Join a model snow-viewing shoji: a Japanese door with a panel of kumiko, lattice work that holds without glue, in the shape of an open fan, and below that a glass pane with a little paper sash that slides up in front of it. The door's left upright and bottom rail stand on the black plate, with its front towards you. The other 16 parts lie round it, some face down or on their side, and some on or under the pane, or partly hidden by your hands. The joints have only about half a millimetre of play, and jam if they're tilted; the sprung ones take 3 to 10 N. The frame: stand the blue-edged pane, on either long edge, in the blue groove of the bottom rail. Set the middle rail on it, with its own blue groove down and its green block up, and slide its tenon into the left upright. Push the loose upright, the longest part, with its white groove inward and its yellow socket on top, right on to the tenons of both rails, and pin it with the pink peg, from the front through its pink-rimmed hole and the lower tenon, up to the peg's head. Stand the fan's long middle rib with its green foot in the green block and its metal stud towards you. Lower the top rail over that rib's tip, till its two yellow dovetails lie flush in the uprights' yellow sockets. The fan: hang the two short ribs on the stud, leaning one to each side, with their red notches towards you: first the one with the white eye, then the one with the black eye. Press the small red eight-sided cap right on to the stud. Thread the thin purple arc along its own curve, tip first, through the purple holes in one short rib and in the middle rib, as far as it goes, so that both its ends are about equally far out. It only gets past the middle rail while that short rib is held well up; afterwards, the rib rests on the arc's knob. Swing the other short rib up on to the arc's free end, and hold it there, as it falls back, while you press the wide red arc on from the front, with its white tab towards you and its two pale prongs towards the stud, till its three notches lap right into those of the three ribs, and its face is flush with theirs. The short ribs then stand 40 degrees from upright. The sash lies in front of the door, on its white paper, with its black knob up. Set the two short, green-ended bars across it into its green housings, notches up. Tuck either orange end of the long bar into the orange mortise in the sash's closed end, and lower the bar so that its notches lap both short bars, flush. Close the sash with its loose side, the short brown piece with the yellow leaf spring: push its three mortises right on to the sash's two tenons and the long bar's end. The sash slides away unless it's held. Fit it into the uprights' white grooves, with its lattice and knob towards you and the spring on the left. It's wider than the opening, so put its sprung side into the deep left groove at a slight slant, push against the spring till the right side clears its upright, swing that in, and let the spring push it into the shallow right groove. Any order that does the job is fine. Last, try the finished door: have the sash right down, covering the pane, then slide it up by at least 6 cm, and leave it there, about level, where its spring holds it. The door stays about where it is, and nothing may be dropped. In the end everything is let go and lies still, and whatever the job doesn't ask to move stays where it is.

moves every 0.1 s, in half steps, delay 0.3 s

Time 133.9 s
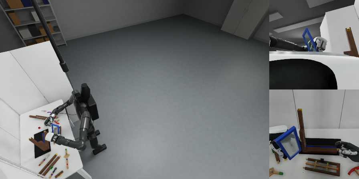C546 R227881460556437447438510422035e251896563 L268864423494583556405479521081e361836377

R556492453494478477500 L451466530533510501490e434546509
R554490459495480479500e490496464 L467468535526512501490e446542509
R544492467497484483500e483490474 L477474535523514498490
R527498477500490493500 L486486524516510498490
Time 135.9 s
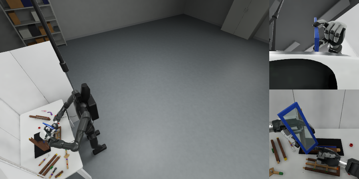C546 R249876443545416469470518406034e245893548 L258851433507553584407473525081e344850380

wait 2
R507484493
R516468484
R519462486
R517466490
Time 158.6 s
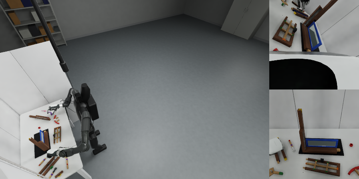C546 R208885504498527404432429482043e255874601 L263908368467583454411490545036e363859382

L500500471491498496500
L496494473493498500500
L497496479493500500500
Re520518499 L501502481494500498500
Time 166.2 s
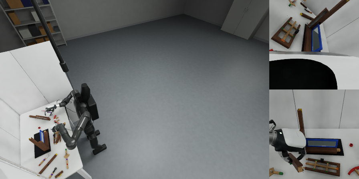C546 R206879494511538408440429463043e255879597 L276866435515598490417518553019e340824379

R493446486515488513500 L434470530518492495490
R496444488514488514500 L431476528519490496490
R498444489514488514500 L429478527518490498490
R501446491517488514500 L428484524519488496490
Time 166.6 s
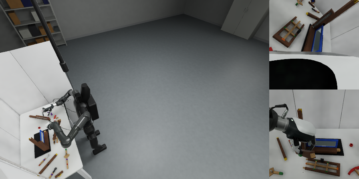C546 R205872490516550415447432450043e248872596 L264860440519598501415516550019e328823382

R506446492517488514500 L424486523519486496490
R507448493515488513500e476462496 L426490520519486496490
R508452491518488512500e477466492 L426496517518486495490
R507452490518488512500 L423502513518484495490e454506529
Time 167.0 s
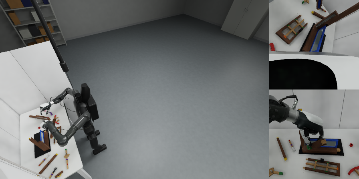C546 R204863489517561423457434438043e242864595 L251857443521597514411513544019e318824386

R506450492514490514500 L426506513518484495490
R503452485515490513500 L430512508515484496490
R503460481519488511500 L428518507516482494490
R502462479519488511500 L433520506516482494490
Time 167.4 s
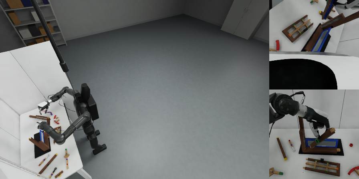C546 R206856487518571432467440428043e237856594 L237858444522594528407511535019e310827391

R495460472519490511496 L436530505514482493490
R491460463520490509500 L436538502513480492490
R490458457517490507500e460472437 L438538502513480492490
R491460446518490505500e458472423 L447540507511480491490
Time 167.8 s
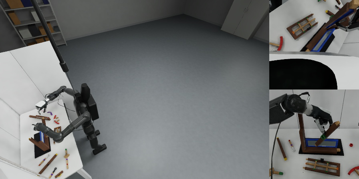C546 R206850484518581445476449417043e232849588 L223861444520590538404511524019e302830397

R491466441517492504500 L453540512511482491490
R493468442514494505500 L461536515508486491490
R495474453512496503500 L469528513508490491490
R499488463511496502500 L480516518509494494490
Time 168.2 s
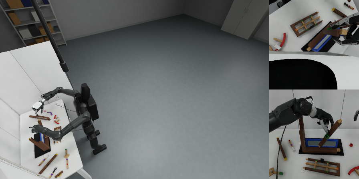C546 R204845475519589458482461410043e225843577 L213869443519586547402516512019e296834403

R501498469506498502500 L492506523509498494490
R502506475504500501500 L497500522506500494490e489488512
R503508481504500501500 L498500518505500496490e492484509
R501506484 L495496511502498497490
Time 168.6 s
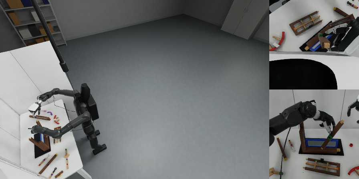C546 R203843468519592464485467407043e221839567 L209873446521583552402520507019e292836408

R501506484504500501500 L493492510
R500506486 L495492514504500498490
R501504484504500501500 L498496513
R499502490e497508483 L497496508
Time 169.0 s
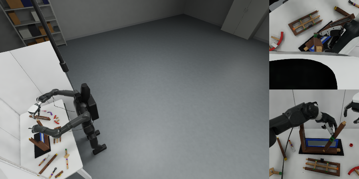C546 R204845465519592467485469406043e220839563 L209874449523581554403523507019e290835410

R501500496e498508489 L499494504
R501496498 L499492502
L499492502
L499492502
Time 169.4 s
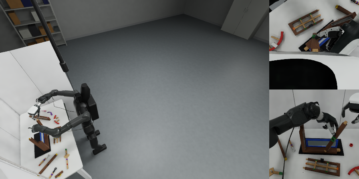C546 R204845463518593468485471406043e219839561 L208874450524580555403524507019e289835411

L499496502
hold
hold
hold
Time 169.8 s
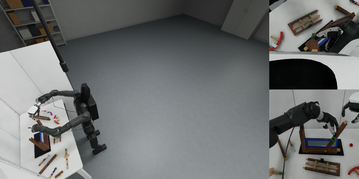C546 R204845463518593468484471406043e219840560 L208873450524580556403524507019e289834411

R503518495499500497500
R506530492
R507536490501498496500
R504522493
R504518493
R502516494
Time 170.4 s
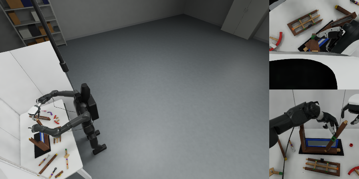C546 R204849462520593468484471406043e220842560 L208873450524580556403524507019e289834411

R504520493499500497500
R503514495e501520491
R503512495e501520491
R503510495
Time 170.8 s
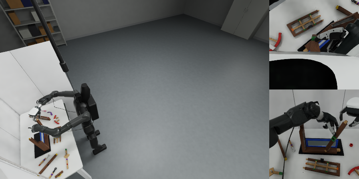C546 R205852461521593469484471405043e220844559 L208873450524580556403524507019e289834411

R502512494500500500491
R499512494500500500491
R501508496
R499504497
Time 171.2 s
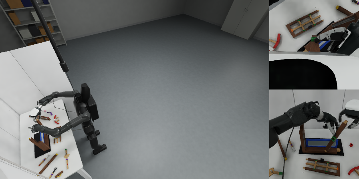C546 R205854460521593468484471406041e220847558 L208873450524580556403524507019e289834411

hold
hold
R501502498500500500465
R501502498500500500465
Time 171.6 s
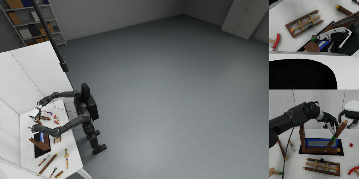C546 R205855459521592468484471406037e220848558 L208873450524580556403524507019e289834411

R500502500500500500480
R500502500500500500480
R500500500500500500480
hold
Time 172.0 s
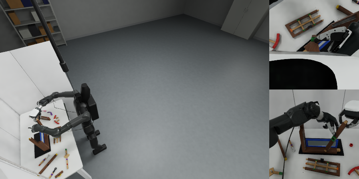C546 R205855459521592468484471406024e220848558 L208873450524580556403524507019e289834411

hold
hold
hold
L500500500501500498514
L500500500501500498505
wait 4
L500496500499500502518
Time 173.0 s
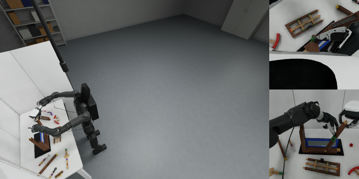C546 R205855459521592468484471406024e220848558 L208874450524579556403524507019e289834411

L500492500498502503518
L501496498499500502511
L502502497500500500505
L499494487
L496486478
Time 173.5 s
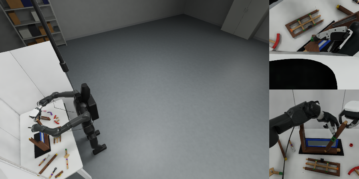C546 R205855459521593469484472405024e220848558 L208872451524580556403523509031e289834411

L488466468
L484452463
L486466471
L492486487
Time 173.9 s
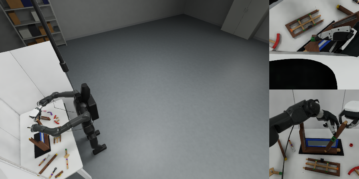C546 R205855459521593469484472405024e220848558 L207869449525579556403524510031e289832412

hold
L502506501
L503506499
L503508499
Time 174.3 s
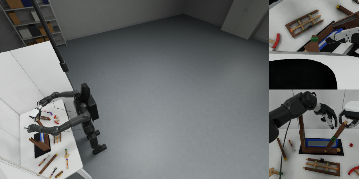C546 R205855459521593469484472405024e220848558 L205863445523580556403522508031e288828412

L501506498
L501504498
L501504498
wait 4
L509474487508496503500
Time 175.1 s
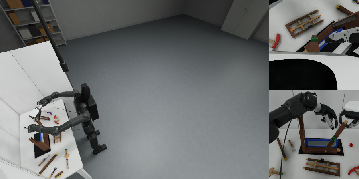C546 R205855459521593469484472405024e220848558 L205864446523580556403522509031e289828411

L520448475514492507500
L519446465514492507500
L528448459512490511506
L539448464514490512506
L548446465515490513505
R506500494496498492490 L553448468509494518505
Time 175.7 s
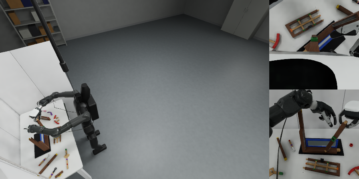C546 R205855459521593469484472405024e220848558 L209856443519575563402518507032e294828405

R509502490490498486490e504528491 L560450475506500523505e577490436
R509502487490498486490e505532489 L556456485504504522505e571484449
R511500488488496482490 L558460481499504523505
R514494490483494479490 L562456486498504528505
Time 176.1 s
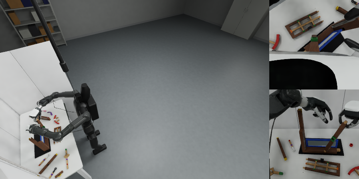C546 R206855458525591466484469406024e220849557 L219845441508570571400505507034e305828395

R508492491485496483490 L558464493500504524505
R507490493483496482490 L562470494499504526505
R507486493481496478490 L570472496498502528505e582490464
R505488496485498483490 L558482496497502522505e573480470
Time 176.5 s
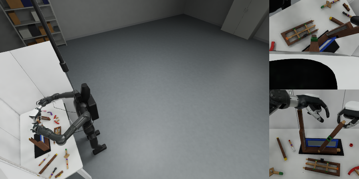C546 R208854457536584459483463409024e222854557 L229837440499571570401489510035e318827386

R501488498483498482490 L558484489495498525506
R501480498477498477490 L564480490496494534505
R492482502475500473490 L566492489500490536506
R488486504476502472490 L557508480503486531506e589518483
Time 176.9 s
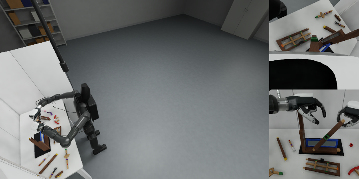C546 R209851456548573452480456413024e223858557 L239833440488571570404472511037e331828381

R481492507476504472490 L537524462507478526506e578520488
R477494509479506471490 L524530451507474522505
R469502510480510469490 L511540440509472518506
R464508510482512469490 L503552435513470513505
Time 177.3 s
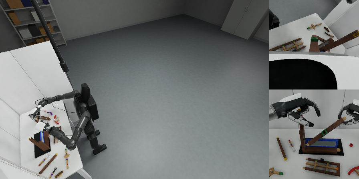C546 R208847456559555440471446421024e225864557 L249831438464564568414449502040e344832378

R476510508490508479490 L501544455511480505500
R477514506492508483490 L500548457509480501505e523516501
R474514507489510481490 L499548448507478504505e521516502
R474514507490510479490 L499544444504476505505
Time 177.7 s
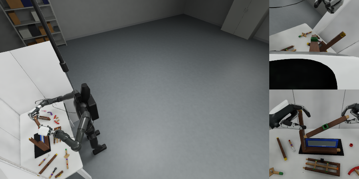C546 R202848458563537432456444429024e228870557 L250837428446554564421440484042e352838377

R471526507496512478490 L501552445505476503500
R471528507495512479490 L504560445506476502500
R471530507493512478490 L505566443506476499500
R472538505496512478490 L510570446504476498500e518524505
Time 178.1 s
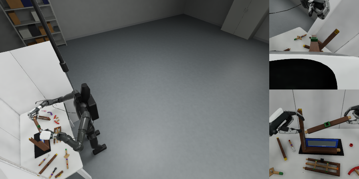C546 R197850459562526426445447435024e230874558 L250844419434549557428437471043e356843378

R473542504498512477490 L513570448504478498500e518522505
R473544504498512477490 L515566450501480498500
R477548502501512477490 L520564453501478498500
R480556501502512475490 L525568456501478498500
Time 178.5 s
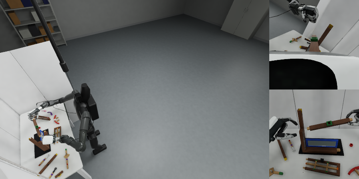C546 R192856461559515421433453442024e233878557 L252856409426548548433438459043e360848379

R484556499503510478490 L527570460501480496500
R488558497505510479490 L531572461501480496500
R492560494506510477490 L536568464499480497500
R497562491506508477490 L540570466498480496500
